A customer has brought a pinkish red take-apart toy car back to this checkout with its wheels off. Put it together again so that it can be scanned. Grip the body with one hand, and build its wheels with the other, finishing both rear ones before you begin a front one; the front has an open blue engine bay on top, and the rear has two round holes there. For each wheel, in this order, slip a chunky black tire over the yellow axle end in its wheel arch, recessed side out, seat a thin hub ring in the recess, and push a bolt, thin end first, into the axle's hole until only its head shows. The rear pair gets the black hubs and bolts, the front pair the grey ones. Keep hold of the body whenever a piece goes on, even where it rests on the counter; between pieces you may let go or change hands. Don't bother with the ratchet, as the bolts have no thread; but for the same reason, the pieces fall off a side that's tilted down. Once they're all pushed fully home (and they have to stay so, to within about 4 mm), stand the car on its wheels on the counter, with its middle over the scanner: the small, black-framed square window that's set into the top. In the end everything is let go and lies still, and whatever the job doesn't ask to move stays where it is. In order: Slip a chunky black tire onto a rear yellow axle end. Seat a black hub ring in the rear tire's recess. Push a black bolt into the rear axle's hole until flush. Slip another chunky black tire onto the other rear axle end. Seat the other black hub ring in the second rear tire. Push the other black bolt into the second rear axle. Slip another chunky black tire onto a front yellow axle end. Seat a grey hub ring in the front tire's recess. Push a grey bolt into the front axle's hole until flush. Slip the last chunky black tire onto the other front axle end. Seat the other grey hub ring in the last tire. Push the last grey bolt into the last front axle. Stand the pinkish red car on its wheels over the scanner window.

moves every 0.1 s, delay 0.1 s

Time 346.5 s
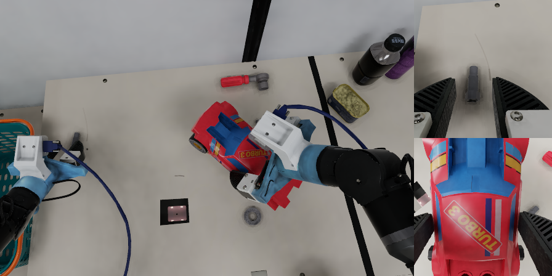C570 R520642291452582533558502581095 L413672306502563577600500498039

hold
L498509500
L496517501
L496520501
L498518501
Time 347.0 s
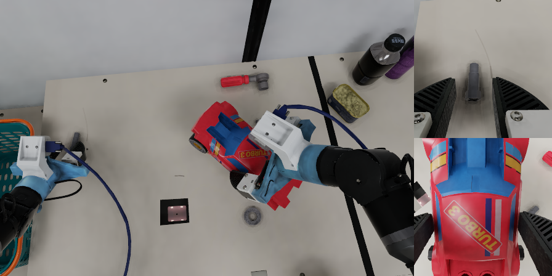C570 R520642291452582533558502581095 L413676306502564577600501497039

L499514499
L499510498
L500507497
L499507495
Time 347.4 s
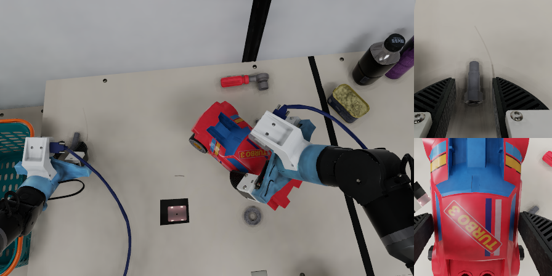C570 R520642291452582533558502581095 L413678308502562578600502496039

L499507494
L499507494498499498500
L499507494498499498469
L499507494498499498469
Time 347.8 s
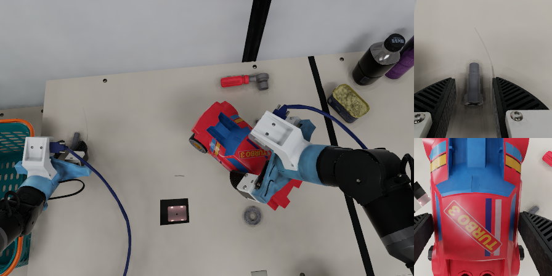C570 R520642291452582533558502581095 L413678308502562578600502496026

L499507494498499498482
L499508494497499498495
L500508494497499499500
L500508494497499499500
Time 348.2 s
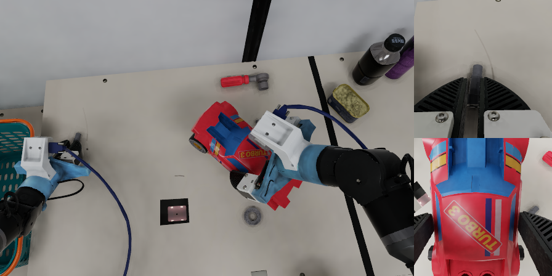C570 R520642291452582533558502581095 L413677308503561579600501495013

L500508494497499499504
L499498495
L499488495499499499500
L512477494501502499500
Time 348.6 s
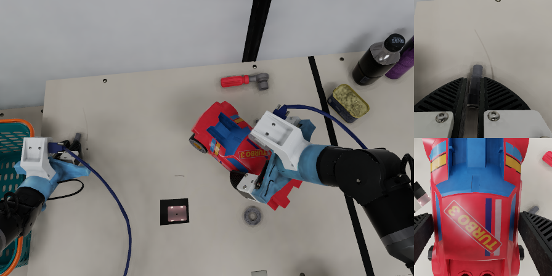C570 R520642291452582533558502581095 L413677307504562578600499497012

L525466495504506500500
L538458497509511500500
L549450501513515500500
L559451499515517499500
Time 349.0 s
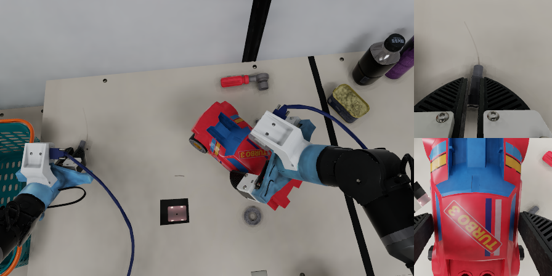C570 R520642291452582533558502581095 L421673301509564577600496492012

L566452496517519498500
L571453491518520497500
L572452488520521496500
L570451483521520496500
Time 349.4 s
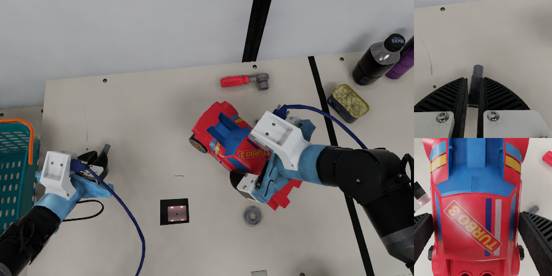C570 R520642291452582533558502581095 L441666295525557579596494474012

L568451479522520496500
L564450475522519495500
L561449472522519494500
L556450475521517494500
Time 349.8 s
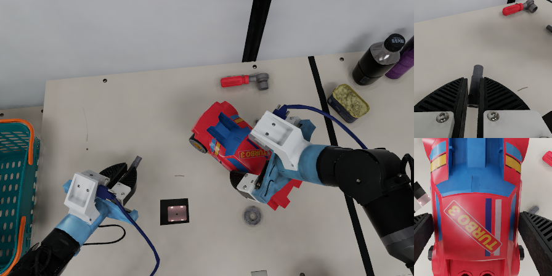C570 R520642291452582533558502581095 L460660285543545578589493455012

L553452479521515494500
L548453486519512495500
L544454490518510495500
L539458504516507495500
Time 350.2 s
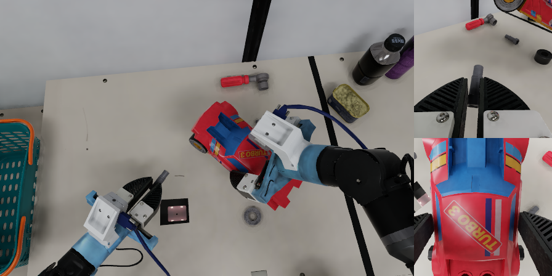C570 R520642291452582533558502581095 L475655277555537575582496443012

L536460517514504495500
L527462520512502496500
L518464515511502496500
L512468510511502497500
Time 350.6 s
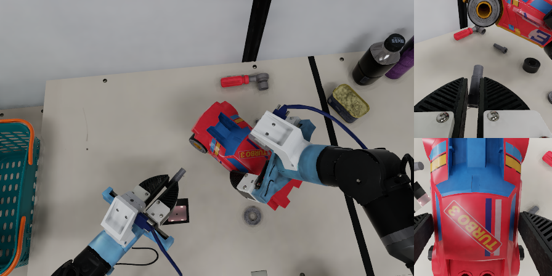C570 R520642291452582533558502581095 L482651279557533575581496441012

L510472507510502497500
L509472507510502497500
L509470507510502497500
L508473506509501497500
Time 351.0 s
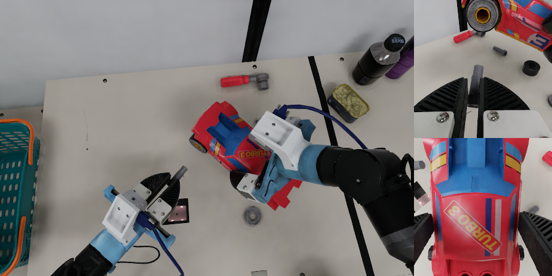C570 R520642291452582533558502581095 L483650280558531576580498440012

L506480504506501498500
L502488502504501498500
L500495501
hold
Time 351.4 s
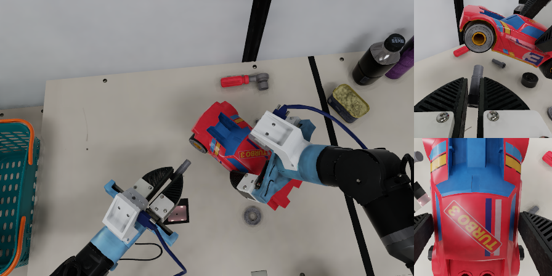C570 R520642291452582533558502581095 L485645281559525577579500439012

hold
L499502500
hold
hold
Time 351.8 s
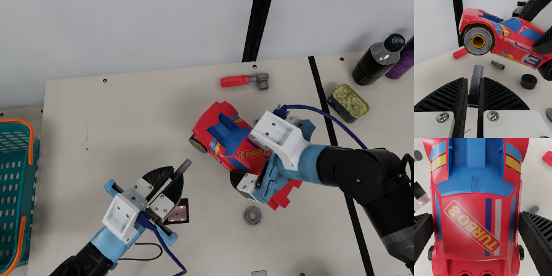C570 R520642291452582533558502581095 L485644282559525577579500439012

hold
L501498500499498500500
L502495501499496500500
L503492502498495500500
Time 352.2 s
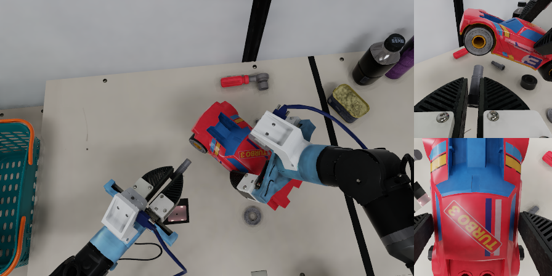C570 R520642291452582533558502581095 L485644282559524577580499440012

L503492503498495500500
L503492503498495500500
L504492503498495500500
L504492502498495500500
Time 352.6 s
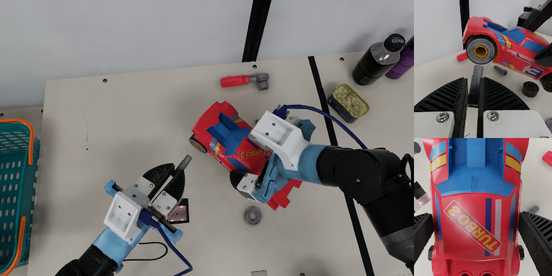C570 R520642291452582533558502581095 L486640283554524580583497445012

L505492502497495500500
L504496502498497500500
L504499502
L504501502
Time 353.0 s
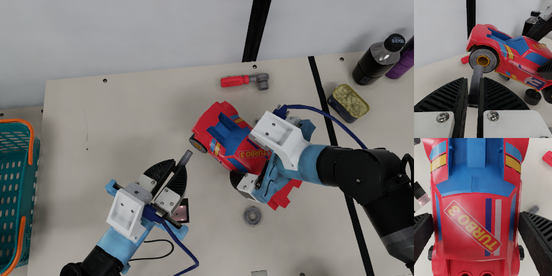C570 R520642291452582533558502581095 L486638284550524583586495449012

L505502502
L506504503
L505505503
L505505503
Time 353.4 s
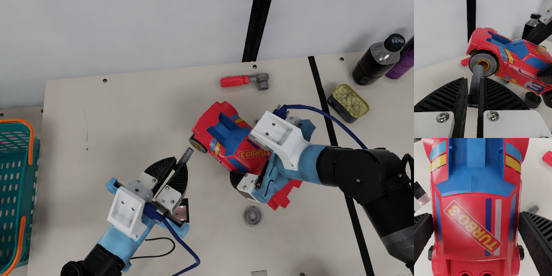C570 R520642291452582533558502581095 L487637285551524583586495449012

L505504502
L504505501
L503505501
L503506500498500502500
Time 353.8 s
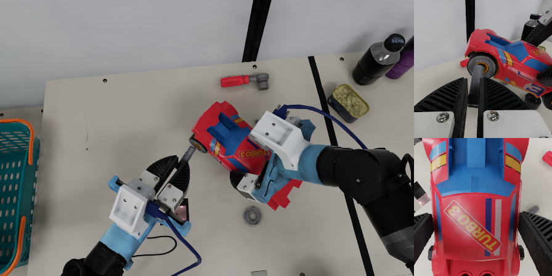C570 R520642291452582533558502581095 L488637285551523583586496449012

L503506500498500502500
L503506500498501502500
L502505500
L502503499
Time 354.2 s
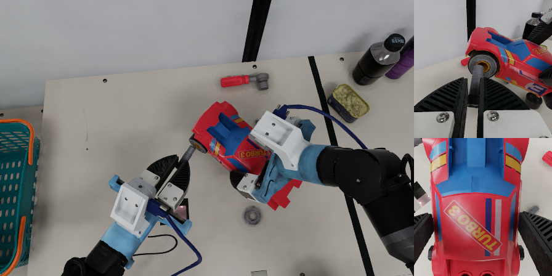C570 R520642291452582533558502581095 L488638286551525583586496449012

hold
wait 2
L502499500
L505499501
L505499501
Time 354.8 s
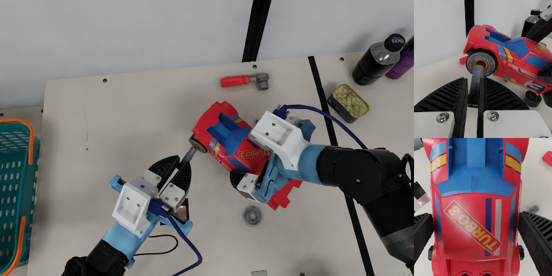C570 R520642291452582533558502581095 L489638286551526582585496448012

L504500502
L502501502
L501501501
L500502501
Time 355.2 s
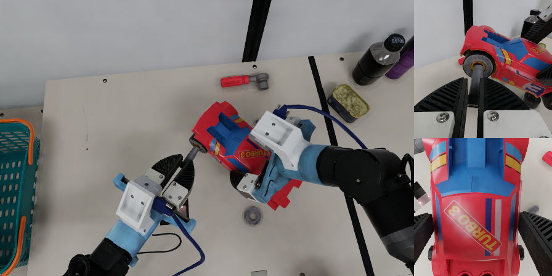C570 R520642291452582533558502581095 L490638286551526582585496448012

L500502501
hold
L500501501
L500499502499499500500
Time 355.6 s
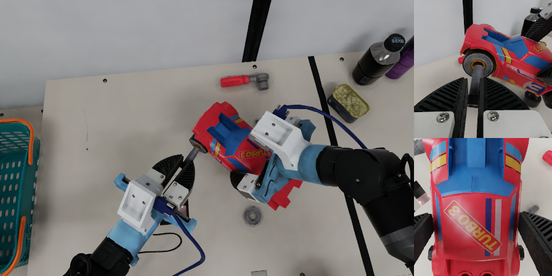C570 R520642291453582533558501581095 L490639286551527582585496448012

L501498504498499502500
L501497505495501504500
L501497505492503506500
L500498503494503505500
L499498500497502503500
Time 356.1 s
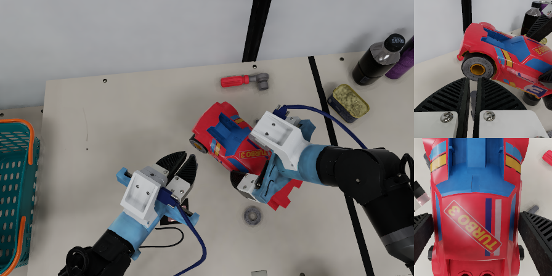C570 R520642291453582533558501581095 L491639288551535579585496447007

L499497499
L498496500
L500500500500500500500
hold
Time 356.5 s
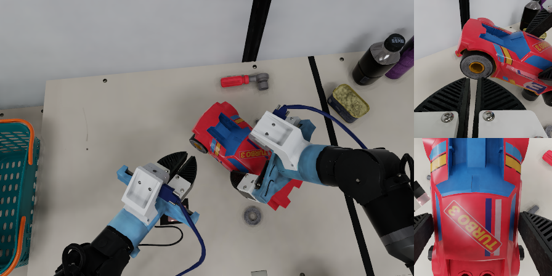C570 R520642291453582533558501581095 L491639288551537578584496446007

hold
hold
L496503495496501503515
L492505490492502507515
L485511481487506511540
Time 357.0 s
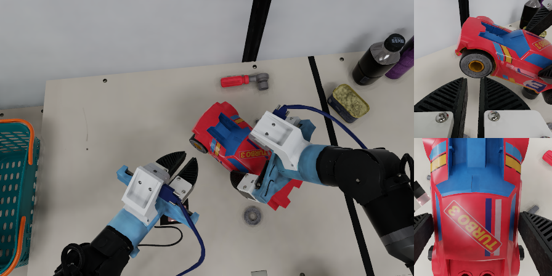C570 R520642291453582533558501581095 L490640287551541576584498445020

L488508484489506507533
L493505489493504503520
L498502496
hold
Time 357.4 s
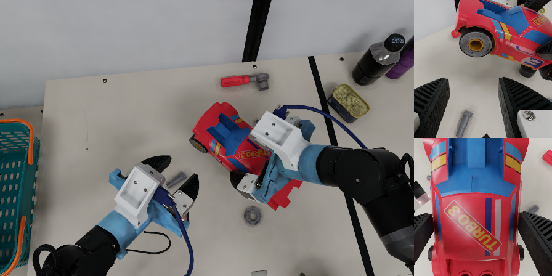C570 R520642291453582533558502581095 L487642283552551569581497441053

L499498500
L499498500
hold
hold
hold
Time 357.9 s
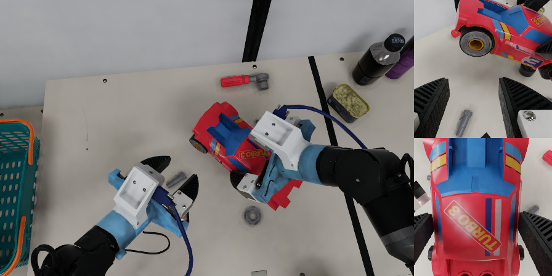C570 R520642291453582532558502581095 L487642283552551569581497441053

L500501492496503502516
L494504489493502507516
L492505491493500507509
L484510485488499514500
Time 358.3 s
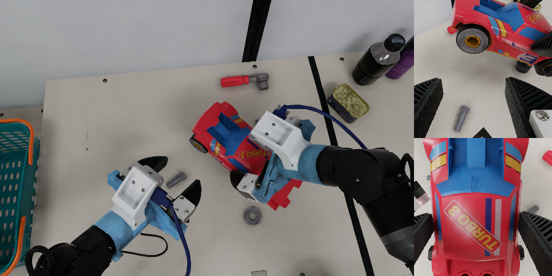C570 R520642291453582533558502581095 L487642280552556565580496440069

L486508488491499512500
L491506491494500508500
L498503495497500503500
L501501498
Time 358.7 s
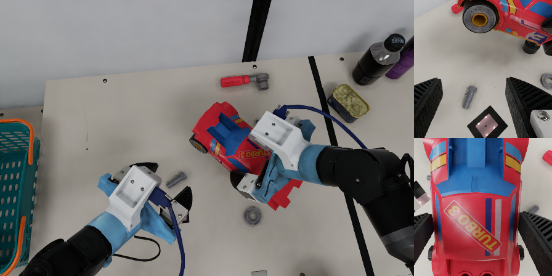C570 R520642291453582533558502581095 L482644278544566561581500441069

L502500499
L502500499
hold
hold
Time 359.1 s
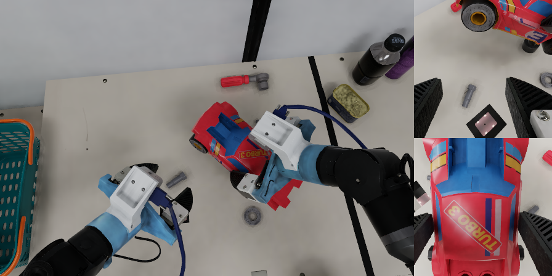C570 R520642291453582533558502581095 L482644278544566560581500441069

hold
hold
R506497502500504500490 L500507505497502505500
R511494505500508500490 L500514510493503510500
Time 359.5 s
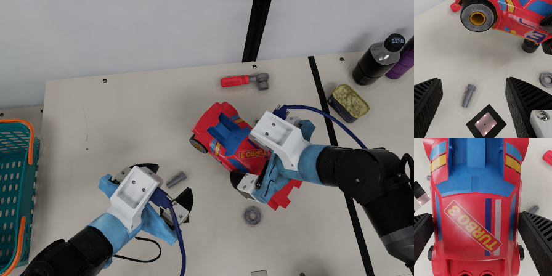C570 R520642291453582533559502581095 L483644278544567560581500441069

R522491510499515500490 L499526514486508519489
R531490514500520499490 L496537515479512524489
R537488517500524498490 L494542512475515526486
R538487518501525498490 L493544508474516525492
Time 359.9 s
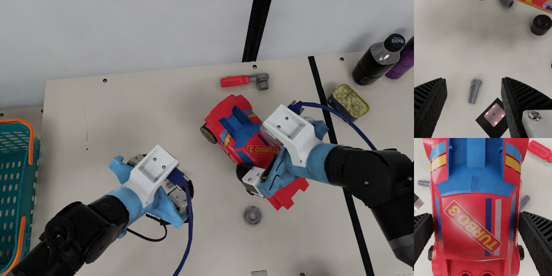C570 R527640293459583539573504568095 L483652284532585542573506432055

R538486519501525498490 L492543504473516524490
R539485520501525498490 L491542502473516522493
R539485520501525497490 L492536498479512517500
R539485519501525497490 L494530494485508512500
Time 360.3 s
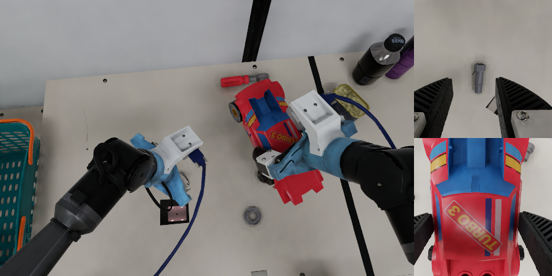C570 R538636299473583548589503545095 L481665286514598512559501420045

R534488515500521497490 L495518494492504507500
R529491512499517498490 L496509497496502504500
R519496508499510498490 L498504498
R512499505499505497490 L499503498
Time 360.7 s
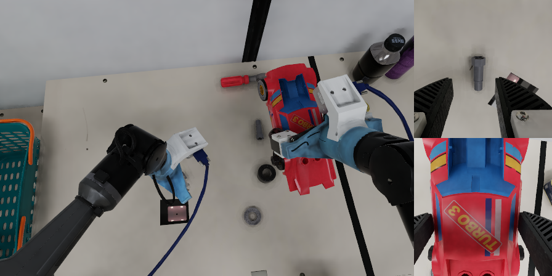C570 R546632303483583553596503526095 L480668286509599506558500418045

R507501503500502497490 L499503497
R506501503500501497490 L499503497
R505501503 L499503497
R505501502 L499502498
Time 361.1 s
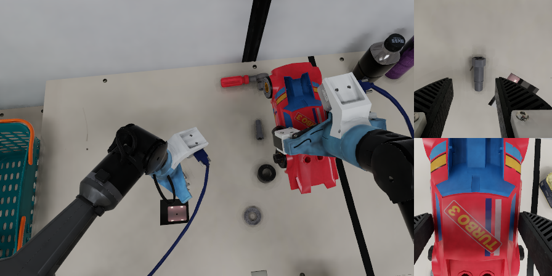C570 R547632303485584553597502525095 L480669286509599506558500418045

R504500502
R502500502
hold
hold
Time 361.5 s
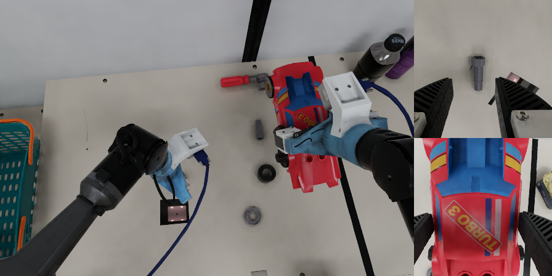C570 R548633304486584553597500525095 L480669286509599506557500418045

hold
hold
L500509499499500501500
L501518499498499503500
L501524499497499504500
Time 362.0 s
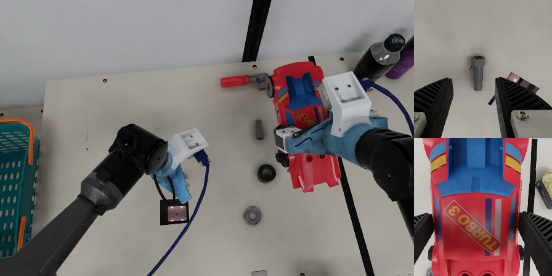C570 R548633304486584553597500525095 L480670285508600504557499418045

L501527499497499504500
L501523500498499503500
L502519502
L502513502
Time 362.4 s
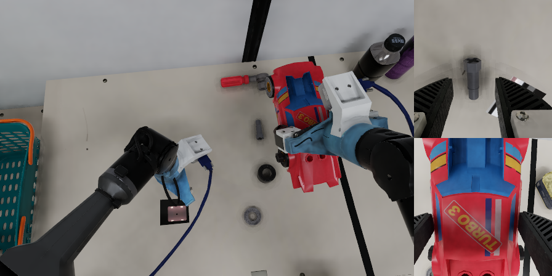C570 R548633304486584553597500525095 L480678284503600499556498417045

L501510503
L501506503
L501504503
L501502503
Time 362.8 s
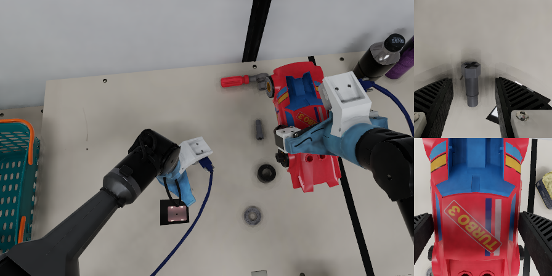C570 R548633304486584553597500525095 L480680284503600500556498417045

L501502502
L501502502
L501502502
L500501502
hold
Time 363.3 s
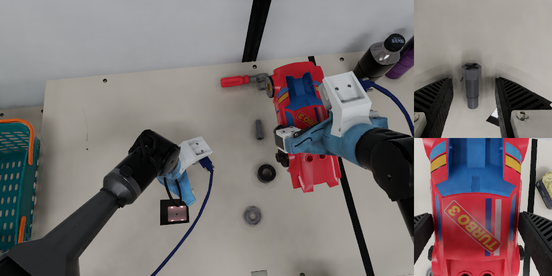C570 R548633304486584553597500525095 L481681284504600500557498418045

hold
hold
hold
L500499501500500501461
